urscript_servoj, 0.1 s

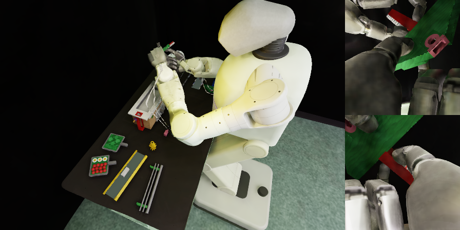R joints 15 -27 65 110 1 -37 23, 525 -208 304, 76 11 65, -65 4 76, 14, tips -29 -86 195, -26 -104 196, -15 -76 100, 4 -80 92, 22 -87 79. L joints 63 -18 22 82 -112 -20 -4, 519 -165 327, 24 -89 -39, 73 -10 68, 15, tips -30 92 191, -30 114 191, -12 79 98, 5 80 91, 24 86 80. Camera 148 690 863, 22 -61 -76, -94 -34 0
servoj([0.2555, -0.4672, 1.1333, 1.9153, 0.0220, -0.6469, 0.4071]) # right
rq_move(218) # right
set_thumb([-0.029, -0.086, 0.195]) # right
set_index([-0.026, -0.104, 0.196]) # right
set_middle([-0.015, -0.076, 0.100]) # right
set_ring([0.004, -0.080, 0.092]) # right
set_little([0.022, -0.087, 0.079]) # right
servoj([1.1015, -0.3093, 0.3815, 1.4345, -1.9559, -0.3528, -0.0679]) # left
rq_move(215) # left
set_thumb([-0.030, 0.092, 0.191]) # left
set_index([-0.030, 0.114, 0.191]) # left
set_middle([-0.012, 0.079, 0.098]) # left
set_ring([0.005, 0.080, 0.091]) # left
set_little([0.024, 0.086, 0.080]) # left

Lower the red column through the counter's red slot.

rq_move(165) # right
servoj([1.1024, -0.3093, 0.3811, 1.4335, -1.9570, -0.3539, -0.0670]) # left
rq_move(249) # left
